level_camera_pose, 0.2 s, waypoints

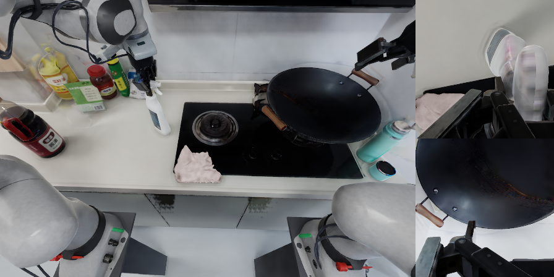R 429 295 441, 5 87 49, -100 4 2, 88. L -216 462 564, 0 100 0, 23 0 97, 33. Camera 687, -1 81 59, 100 1 0
R607574360505587549400504502088 L446615391500600500523500597033

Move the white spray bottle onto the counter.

L446604390500600499522501597000
